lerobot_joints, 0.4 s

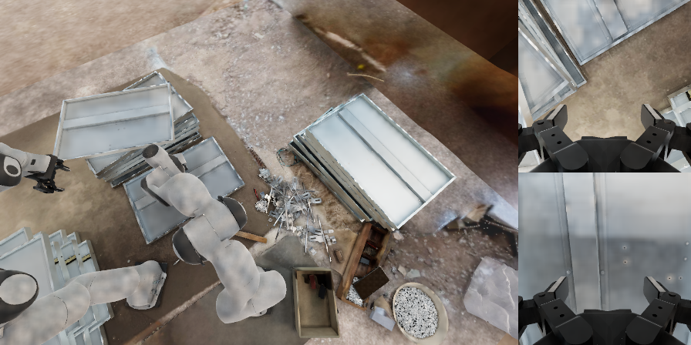R joints 23 33 20 -99 -13 131 61, 508 158 153, 1 2 -100, -84 -54 -2, 85. L joints 10 -13 23 -121 6 111 70, 406 571 365, 1 3 -100, -99 -11 -1, 85. Camera 161 -304 1171, 36 2 -93, 4 -100 0
{"right_j1.pos": 22.9, "right_j2.pos": 33.0, "right_j3.pos": 20.4, "right_j4.pos": -99.2, "right_j5.pos": -13.3, "right_j6.pos": 130.8, "right_j7.pos": 61.2, "right_grip.pos": 100, "left_j1.pos": 10.2, "left_j2.pos": -12.6, "left_j3.pos": 22.8, "left_j4.pos": -121.5, "left_j5.pos": 6.1, "left_j6.pos": 110.7, "left_j7.pos": 69.6, "left_grip.pos": 100}

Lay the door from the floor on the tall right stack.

{"right_j1.pos": 27.4, "right_j2.pos": 44.6, "right_j3.pos": 18.7, "right_j4.pos": -84.0, "right_j5.pos": -16.2, "right_j6.pos": 125.7, "right_j7.pos": 61.3, "right_grip.pos": 100, "left_j1.pos": 10.4, "left_j2.pos": -12.2, "left_j3.pos": 22.9, "left_j4.pos": -120.9, "left_j5.pos": 5.2, "left_j6.pos": 109.6, "left_j7.pos": 70.8, "left_grip.pos": 100}
